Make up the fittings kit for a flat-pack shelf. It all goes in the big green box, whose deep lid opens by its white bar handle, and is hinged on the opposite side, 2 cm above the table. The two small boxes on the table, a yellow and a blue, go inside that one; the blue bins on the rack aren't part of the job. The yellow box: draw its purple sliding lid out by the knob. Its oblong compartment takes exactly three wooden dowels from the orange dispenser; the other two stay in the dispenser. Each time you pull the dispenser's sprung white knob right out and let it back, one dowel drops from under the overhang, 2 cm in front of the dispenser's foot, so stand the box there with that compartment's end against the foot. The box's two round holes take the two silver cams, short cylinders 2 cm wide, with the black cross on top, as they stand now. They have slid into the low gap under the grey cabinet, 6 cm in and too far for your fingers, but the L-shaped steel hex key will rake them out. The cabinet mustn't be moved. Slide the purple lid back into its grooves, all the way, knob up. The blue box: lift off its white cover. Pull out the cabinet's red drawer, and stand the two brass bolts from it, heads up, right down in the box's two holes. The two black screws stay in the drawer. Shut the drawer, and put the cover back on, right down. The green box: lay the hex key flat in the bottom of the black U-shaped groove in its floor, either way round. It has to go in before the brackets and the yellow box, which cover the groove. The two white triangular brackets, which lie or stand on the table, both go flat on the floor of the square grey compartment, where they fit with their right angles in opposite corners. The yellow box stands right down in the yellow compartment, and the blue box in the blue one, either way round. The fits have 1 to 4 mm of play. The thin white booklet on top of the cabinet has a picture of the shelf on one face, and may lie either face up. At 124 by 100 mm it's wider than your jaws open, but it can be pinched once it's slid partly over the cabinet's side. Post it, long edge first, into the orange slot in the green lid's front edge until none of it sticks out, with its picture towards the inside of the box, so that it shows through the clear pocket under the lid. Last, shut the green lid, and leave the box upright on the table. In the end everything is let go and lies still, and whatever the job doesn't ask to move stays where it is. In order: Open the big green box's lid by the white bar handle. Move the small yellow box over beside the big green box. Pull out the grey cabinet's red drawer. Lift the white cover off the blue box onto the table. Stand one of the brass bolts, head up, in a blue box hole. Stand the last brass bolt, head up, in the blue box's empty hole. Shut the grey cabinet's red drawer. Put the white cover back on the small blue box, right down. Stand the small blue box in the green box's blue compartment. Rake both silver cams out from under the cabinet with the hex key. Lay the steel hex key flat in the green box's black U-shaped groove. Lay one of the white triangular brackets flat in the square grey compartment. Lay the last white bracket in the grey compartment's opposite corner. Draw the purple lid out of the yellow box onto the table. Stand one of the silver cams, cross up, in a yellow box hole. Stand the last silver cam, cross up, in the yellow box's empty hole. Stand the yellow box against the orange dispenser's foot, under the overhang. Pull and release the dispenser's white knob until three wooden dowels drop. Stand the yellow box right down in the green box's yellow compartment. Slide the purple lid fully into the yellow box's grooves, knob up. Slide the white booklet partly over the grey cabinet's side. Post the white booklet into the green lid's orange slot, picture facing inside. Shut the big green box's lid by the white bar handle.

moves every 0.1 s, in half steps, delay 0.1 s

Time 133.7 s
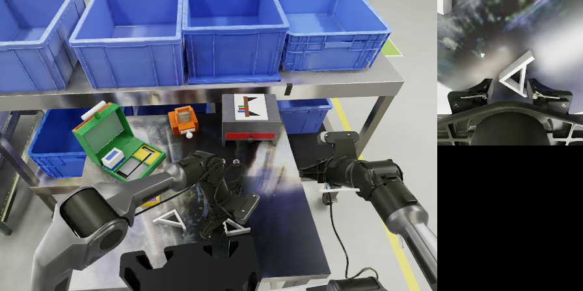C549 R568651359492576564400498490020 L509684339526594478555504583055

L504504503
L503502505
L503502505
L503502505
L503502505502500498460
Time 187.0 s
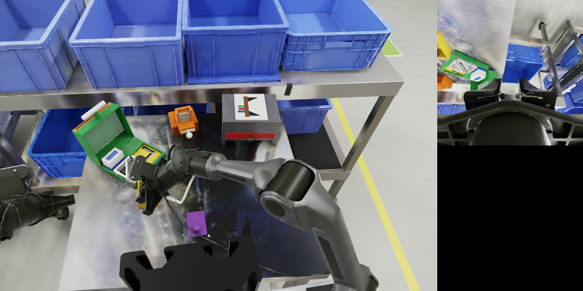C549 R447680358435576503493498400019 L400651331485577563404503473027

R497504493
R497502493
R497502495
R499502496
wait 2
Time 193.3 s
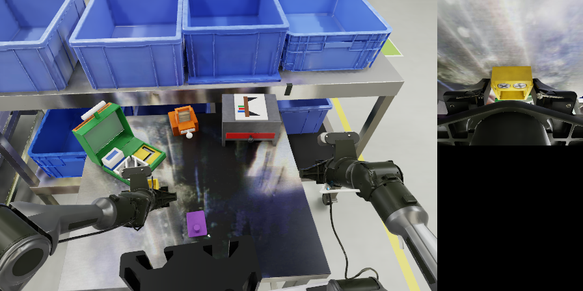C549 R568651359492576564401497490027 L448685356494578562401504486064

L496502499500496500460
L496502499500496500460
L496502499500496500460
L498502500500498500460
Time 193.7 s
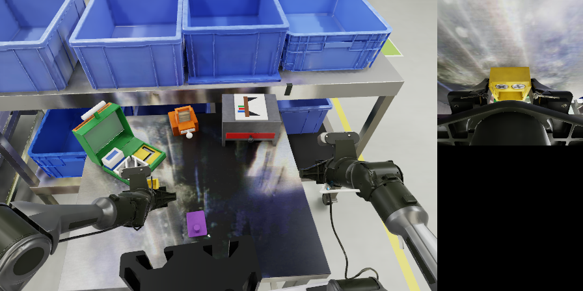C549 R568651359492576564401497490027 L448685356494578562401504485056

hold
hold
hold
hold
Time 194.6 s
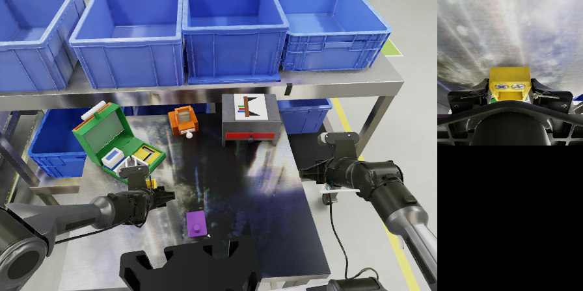C549 R568651359492576564401497490027 L448682355492580560402503482056

L578412584515498496490
L595428611515496496490
L602444618512496498490
L601460608509496497490
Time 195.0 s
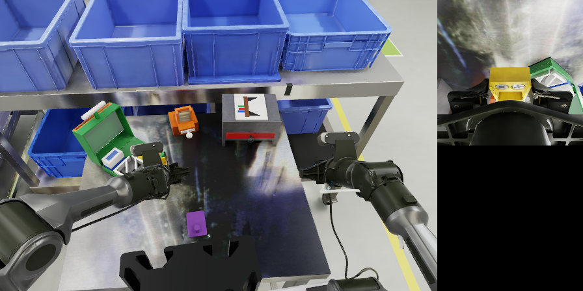C549 R568651359492576564401497490027 L458673369488577563403504477056

L599468598507496495490
L588480574505496495490
L578488558503496496490
L565488542503500496490
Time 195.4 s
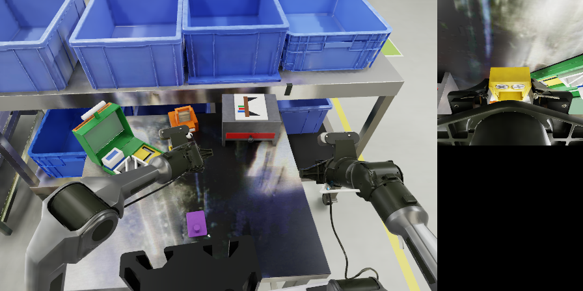C549 R568651359492576564401497490027 L471677383483578560405503469056

L556484533503502496490
L545470525505504495490
L537460522507506493490
L530448519511508494490
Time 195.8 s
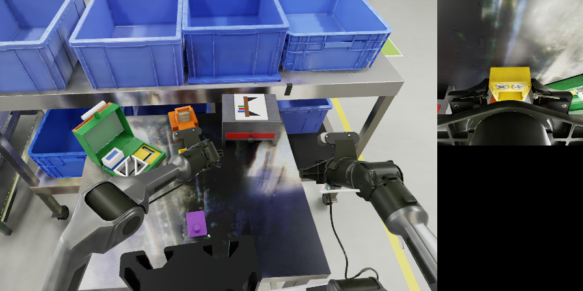C549 R568651359492576564401497490027 L477684386479581555406500465056

L524440518513510494490
L522438515513510494490
L522438515515510494490
L522440515515510494490
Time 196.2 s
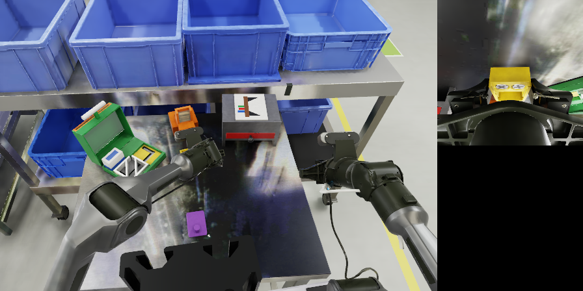C549 R568651359492576564401497490027 L478684386479581554407500464056

L522440515515510494490
L518444515513508494490
L512452514511506496490
L508468511509506497490
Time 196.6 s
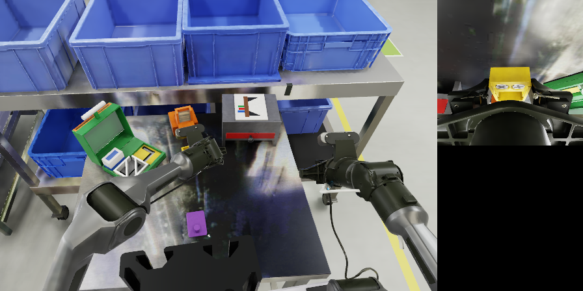C549 R568651359492576564401497490027 L480680387481580557406502466056

L505486507504504499490
L504498503
hold
hold
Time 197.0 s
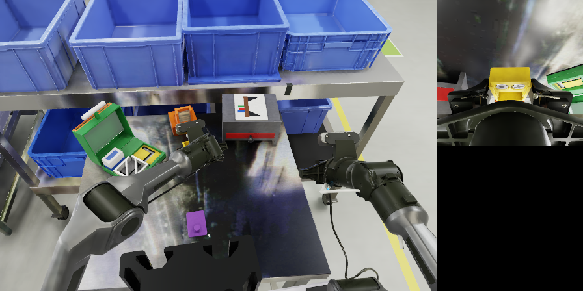C549 R568651359492576564401497490027 L480677388483579559405504468056

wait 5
L497516504
L495528507
L494540511
L490550513
L485544522
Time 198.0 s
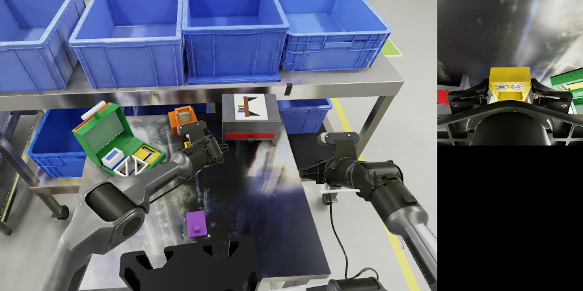C549 R568651359492576564401497490027 L482680389485579560405504470056

L481532532
L476516541
L477502547
L479498547
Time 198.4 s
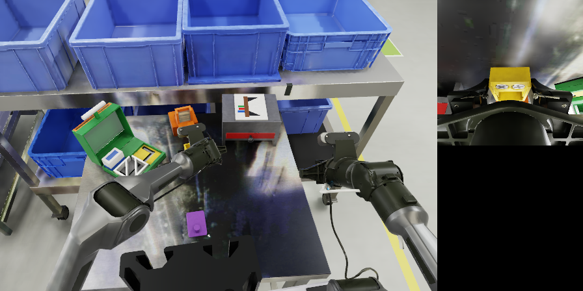C549 R568651359492576564401497490027 L480685394484579560405503470056

L479498543
L476502541
L476502539
L476500539498496500490
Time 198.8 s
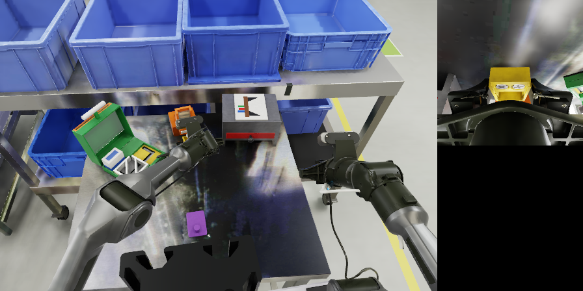C549 R568651359492576564401497490027 L478685401484578560405504470056

L478498537
L481496530
L484498524
L487498516
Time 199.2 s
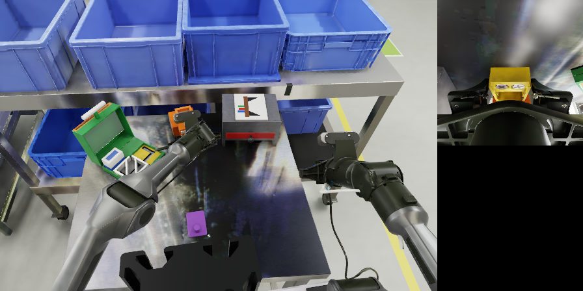C549 R568651359492576564401497490027 L476685407483578560405503470056

L488498514
L491500509
L491500505
L491500503
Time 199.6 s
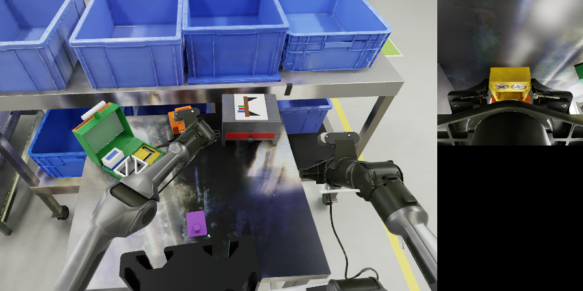C549 R568651359492576564401497490027 L475685409483578560405503470056

L492500501
L491498503
L492500501
L494500501
L494498501
L496498501
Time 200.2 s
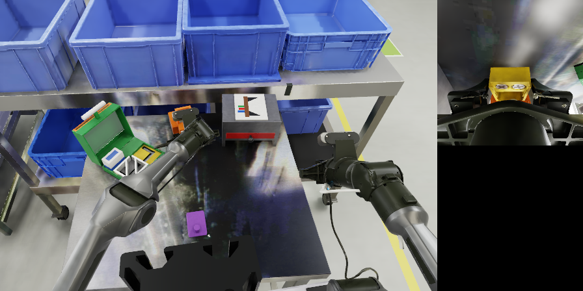C549 R568651359492576564401497490027 L474685409484579560405503469056

hold
hold
hold
hold
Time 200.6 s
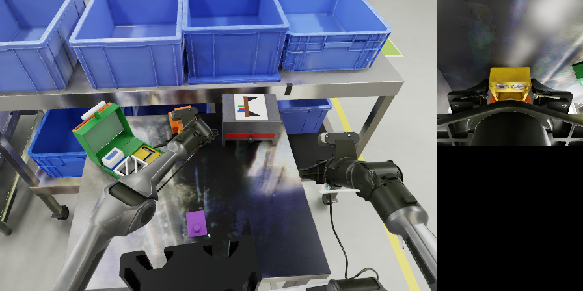C549 R568651359492576564401497490027 L474685409483579559405503469056

hold
hold
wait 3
L502500500502500500518
L502500500502500500518
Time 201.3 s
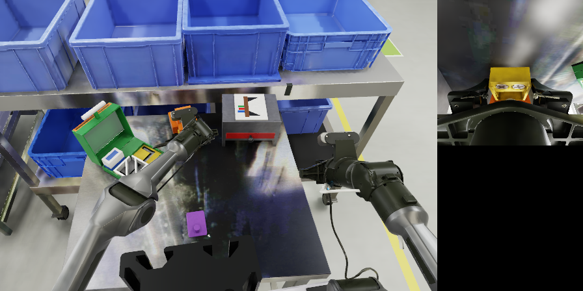C549 R568651359492576564401497490027 L474685409483579559405503468057

L500500500502500500516
hold
hold
L500496502
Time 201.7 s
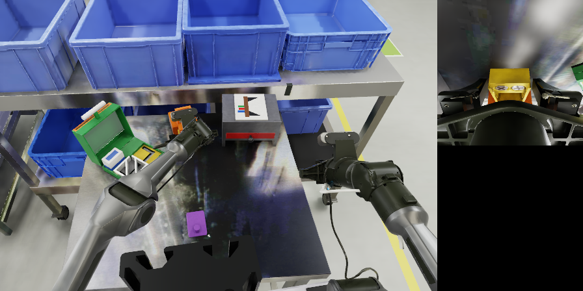C549 R568651359492576564401497490027 L473686409483579559405503468073

L500496502
R486494512504496503500 L505486491
R474486526508492503500 L509476479
R443472554515484508505 L513460468
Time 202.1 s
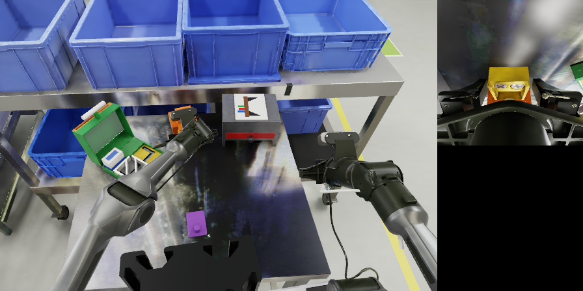C549 R567651360491576565401497490027 L473684409483579559405503468074

R420458579522478513505 L520450461
R389440605532472519506 L513432451498502500500
R369428618537470522500 L502418444496502501500
R351422621543470525500 L443416445490504502500
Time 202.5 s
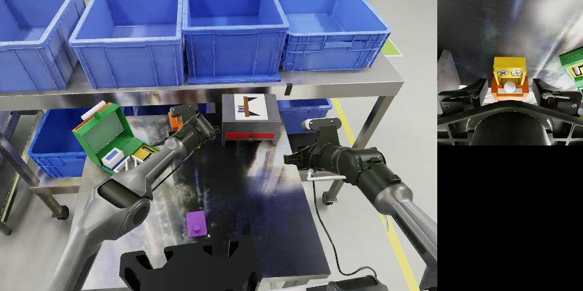C549 R557648370481570569402493480032 L475676404484578560405504469074

R341420620545474525500 L392418450484506502500
R334428613547478525500 L356436448482508499500
R331434606547482525500 L336448449484508498500
R329456592547488525500 L340464436486510496500
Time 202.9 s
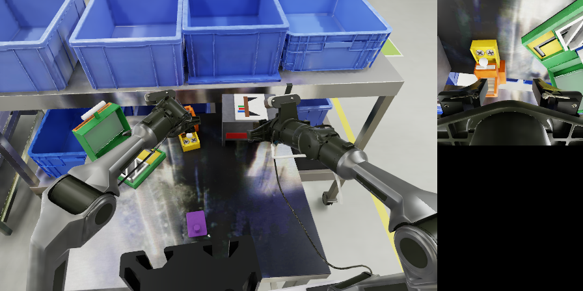C549 R528642393461551576409487461034 L458657394485581557405503470074

R328470582547494525500 L352474423489510494500
R341494561544502517500 L364484407491510493500
R354508547545508513500 L372492396495510491500
R379524525540512506500 L384506382497508491500
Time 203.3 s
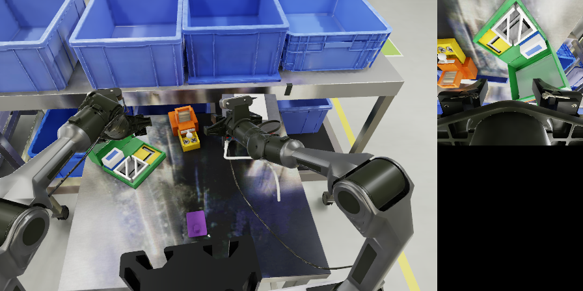C549 R503648406454536581412486455034 L433648382488583554404504473074

R397532511534514503500 L393516375501506492500
R423528501528512500500 L412530374503502492500
R440520495524512500500 L425540376505500493500
R456492494522508501500 L446542387507498497500
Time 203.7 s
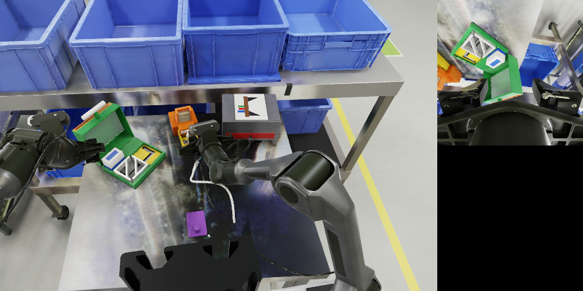C549 R485668409461529587408495460034 L412645358490582556403506475074

R466468495522506503500 L458540399508498499500
R476438498521502507500 L473536421508498501500
R481420503521500509500 L481534439506500501500
R483412504519496511500 L489532464502500498500
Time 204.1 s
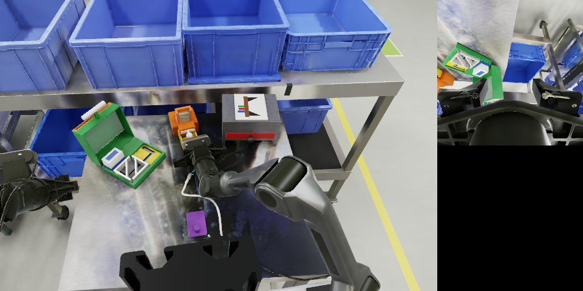C549 R482680408467529590406501465034 L402647335485577562404502474074

R482410501519496511500 L494532483501500496500
R482412501517496511500 L501530504499500492500
R482412501517496511500 L503528519498498490500
R484420502515496510500 L504526525496498489500
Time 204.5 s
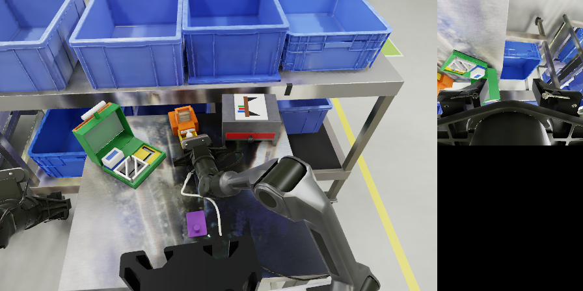C549 R482678408467527591406501466034 L400648328482574564403499475074

R488438500513496508500 L506526527496498487500
R492466499508498503500 L504526527496498489500
R496490497 L504526527496498489500
L503526523494498489500
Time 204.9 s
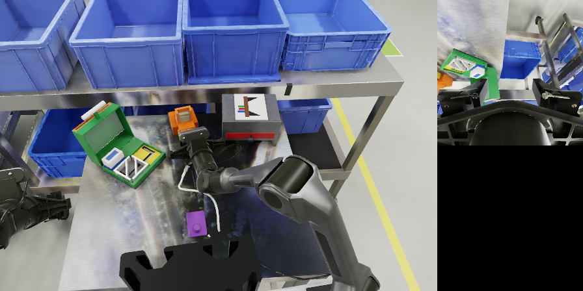C549 R480669409465520592407500464034 L400648328482574565403499474074

L504524517493500491500
L504516511495500493500
R502504500 L501506506
hold
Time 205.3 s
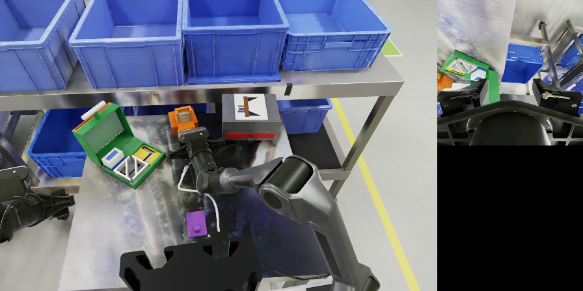C549 R480668409465520591407500464034 L400651330485576563404504473074

hold
hold
hold
hold
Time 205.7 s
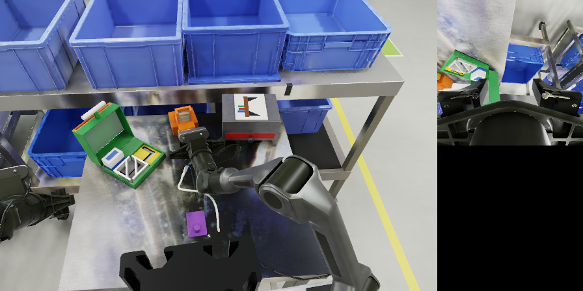C549 R480668409465520591407500464034 L400651331485576563404504473074

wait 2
R499510510
R495518519
R492528529
R489536535
R493538533
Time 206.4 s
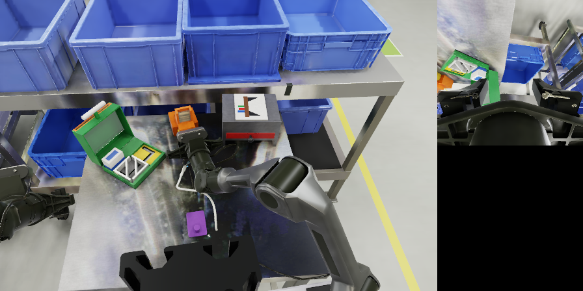C549 R478671411465519592407500464034 L400651331485576563404504473074

R494536527
R495524518498500500494
R499514510498498500494
R499506506
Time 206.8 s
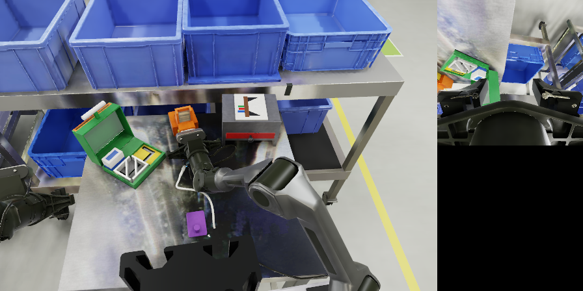C549 R477675414465519592406501465031 L400651331485576563404504473074

R501504506
R501504506
R501504506
R501502504498500502472
